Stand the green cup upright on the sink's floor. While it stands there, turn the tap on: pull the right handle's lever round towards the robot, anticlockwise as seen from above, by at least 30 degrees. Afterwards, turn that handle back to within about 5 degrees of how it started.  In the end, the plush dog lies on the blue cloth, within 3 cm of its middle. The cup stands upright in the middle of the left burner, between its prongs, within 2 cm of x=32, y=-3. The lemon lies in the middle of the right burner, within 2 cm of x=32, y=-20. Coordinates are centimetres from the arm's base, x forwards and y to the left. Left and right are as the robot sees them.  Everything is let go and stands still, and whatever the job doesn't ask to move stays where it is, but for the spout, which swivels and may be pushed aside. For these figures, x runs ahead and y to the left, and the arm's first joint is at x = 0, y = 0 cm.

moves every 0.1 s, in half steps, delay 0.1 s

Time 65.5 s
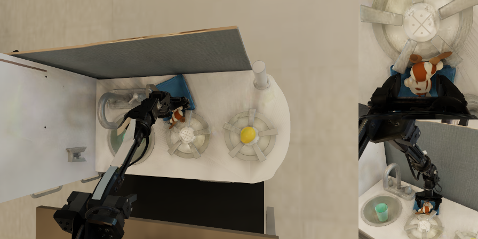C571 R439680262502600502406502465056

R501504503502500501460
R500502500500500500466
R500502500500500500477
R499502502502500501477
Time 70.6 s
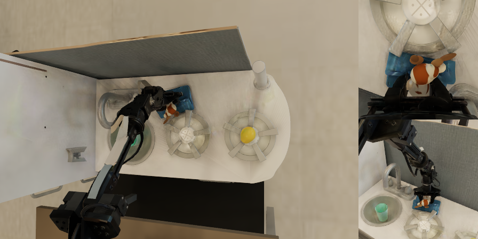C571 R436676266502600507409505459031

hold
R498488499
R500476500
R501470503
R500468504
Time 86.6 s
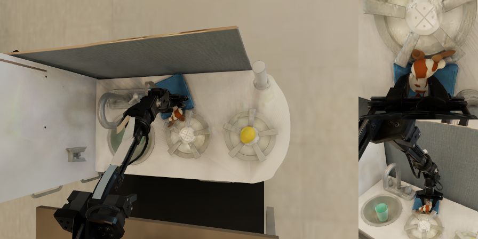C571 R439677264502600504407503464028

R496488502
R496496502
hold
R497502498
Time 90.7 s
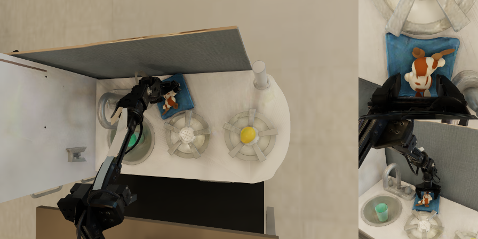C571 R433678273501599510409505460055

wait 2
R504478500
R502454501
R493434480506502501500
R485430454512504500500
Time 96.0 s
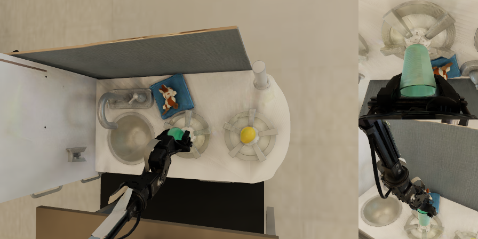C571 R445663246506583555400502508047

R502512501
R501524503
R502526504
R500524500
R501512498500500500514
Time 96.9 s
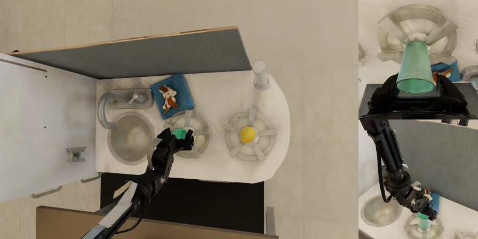C571 R445667247505583556400502507056

hold
hold
hold
hold
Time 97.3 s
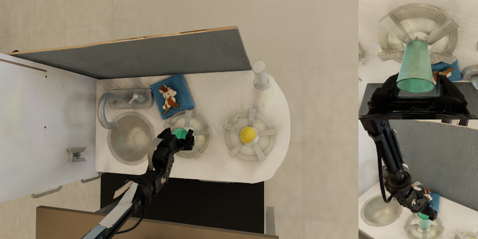C571 R445667247505583556400501508056

hold
R496478486
R494456471
R490428457
R488414445501498498500
R485428450
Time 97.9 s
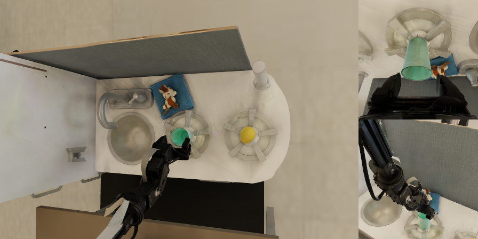C571 R445655239506583556400502509056

R488446458501496498500
R491474476500496500500
R499490495
hold
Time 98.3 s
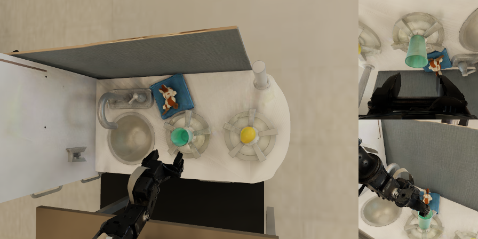C571 R444648234506582557400502507056

hold
hold
hold
hold
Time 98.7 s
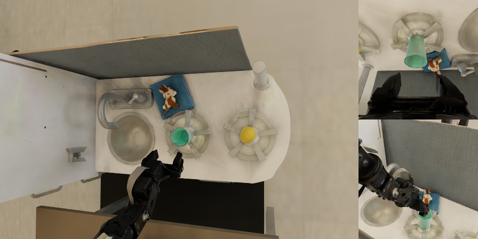C571 R444648234506582557400502507056

hold
hold
hold
hold
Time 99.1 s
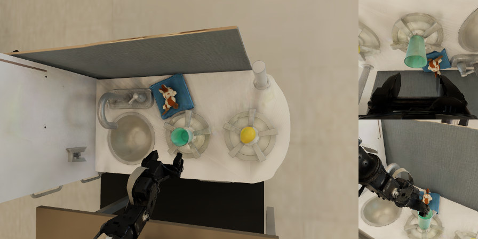C571 R444648234506582557400502507056

hold
hold
hold
hold
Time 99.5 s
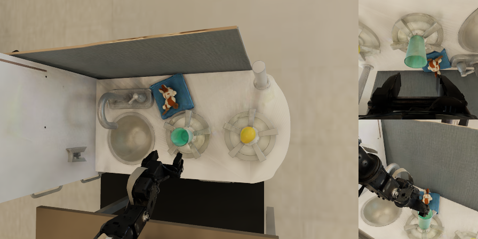C571 R444648234506582557400502507056

hold
hold
hold
hold
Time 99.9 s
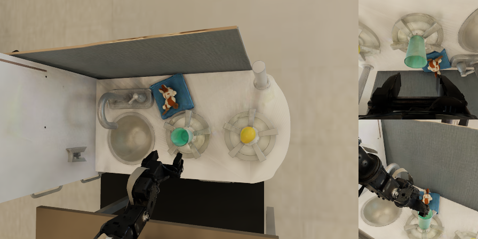C571 R444648234506582557400502507056

done
